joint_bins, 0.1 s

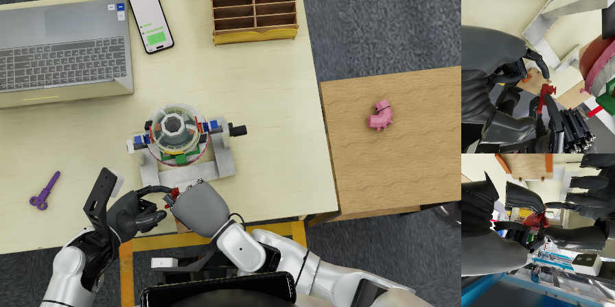R joints -11 -8 62 -86 89 -5 23, 271 61 160, 52 47 -72, 72 21 66, 12, tips 65 100 106, 64 116 141, 46 91 76, 21 106 83, 1 113 79. L joints 5 3 -20 -83 21 -22 16, 275 76 154, -7 -99 10, -65 12 75, 69, tips 64 -81 119, 61 -157 127, 32 -104 59, 13 -114 66, -8 -116 61. Camera 140 -43 1233, 20 -2 -98, -12 -99 0

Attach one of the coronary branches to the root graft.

128 128 128 128 128 128 128 0 128 128 128 128 128 128 128 128 128 128 128 128 128 128 128 128 127 127 128 127 129 128 157 128 126 127 128 128 128 128 128 128 128 128 128 128 128 128
